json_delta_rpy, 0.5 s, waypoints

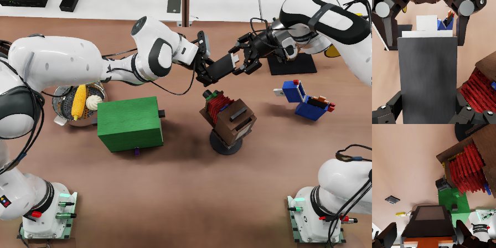R 450 -171 339, -7 70 -72, -99 -10 0, 90. L 440 -112 294, 7 -70 -71, -100 -10 0, 76. Camera -151 -7 1105, 42 0 -91, 2 -100 1

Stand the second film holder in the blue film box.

{"right": {"position": {"x": 2.1, "y": 0.4, "z": 12.3}, "rotation": {"roll": 1.6, "pitch": 0.1, "yaw": 0.0}}, "left": {"position": {"x": 5.2, "y": 6.9, "z": -9.9}, "rotation": {"roll": 0.7, "pitch": 0.2, "yaw": 0.4}, "grip": 0.41}}
